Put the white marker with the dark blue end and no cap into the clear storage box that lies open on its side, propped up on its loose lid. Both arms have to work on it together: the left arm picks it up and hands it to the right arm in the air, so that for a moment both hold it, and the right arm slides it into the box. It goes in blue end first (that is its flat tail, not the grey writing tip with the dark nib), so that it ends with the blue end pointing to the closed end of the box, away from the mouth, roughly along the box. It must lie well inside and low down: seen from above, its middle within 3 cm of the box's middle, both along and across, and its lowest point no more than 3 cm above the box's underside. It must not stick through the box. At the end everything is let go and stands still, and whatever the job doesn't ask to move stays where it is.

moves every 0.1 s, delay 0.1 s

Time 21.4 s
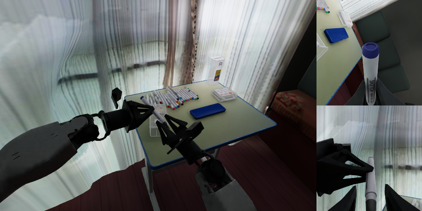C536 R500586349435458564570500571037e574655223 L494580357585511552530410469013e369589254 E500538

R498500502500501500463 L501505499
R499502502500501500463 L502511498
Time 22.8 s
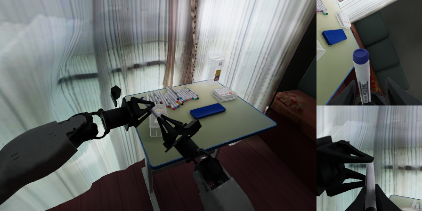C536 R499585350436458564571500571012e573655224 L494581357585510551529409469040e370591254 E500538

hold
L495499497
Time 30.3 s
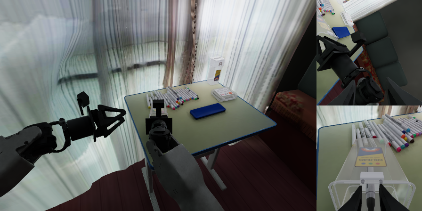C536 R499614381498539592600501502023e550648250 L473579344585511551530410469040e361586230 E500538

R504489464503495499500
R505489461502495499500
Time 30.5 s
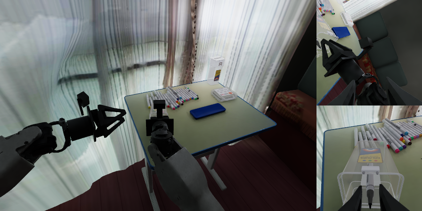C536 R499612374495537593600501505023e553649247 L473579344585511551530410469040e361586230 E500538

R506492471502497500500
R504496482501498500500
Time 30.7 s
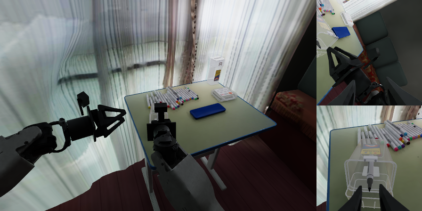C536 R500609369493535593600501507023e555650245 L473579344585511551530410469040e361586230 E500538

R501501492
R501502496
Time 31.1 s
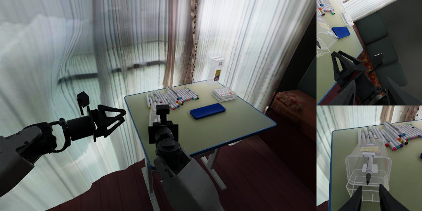C536 R501609367492534594600500508023e557651242 L473579344585511551530410469040e361586230 E500538

R499502498
R499503498
R500502499
hold
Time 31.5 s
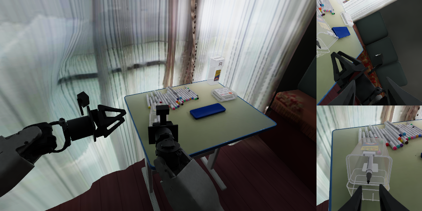C536 R500609366492535593600500509023e557651242 L473579344585511551530410469040e361586230 E500538

hold
hold
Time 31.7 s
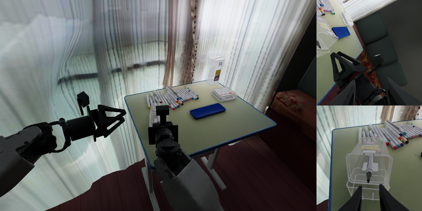C536 R500609366492535593600500509023e557651242 L473579344585511551530410469040e361586230 E500538

hold
hold
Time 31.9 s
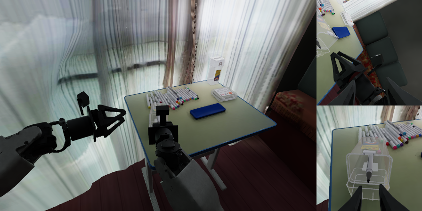C536 R500609366492535593600500509023e557651242 L473579344585511551530410469040e361586230 E500538

hold
hold
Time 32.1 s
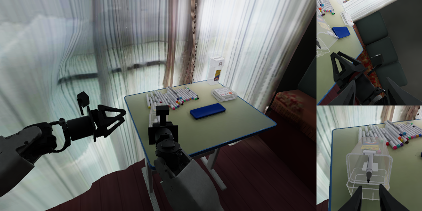C536 R500609366492535593600500509023e557651242 L473579344585511551530410469040e361586230 E500538

hold
hold
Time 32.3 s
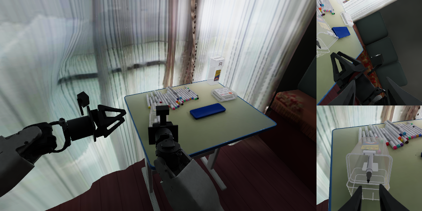C536 R500609366492535593600500509023e557651242 L473579344585511551530410469040e361586230 E500538

hold
hold
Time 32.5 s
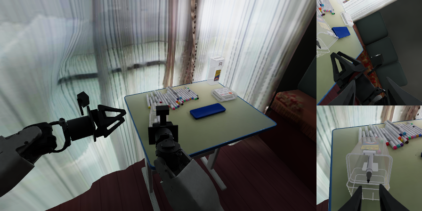C536 R500609366492535593600500509023e557651242 L473579344585511551530410469040e361586230 E500538

hold
hold
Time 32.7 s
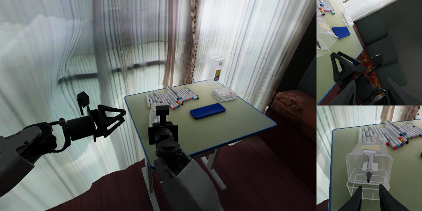C536 R500609366492535593600500509023e557651242 L473579344585511551530410469040e361586230 E500538

done
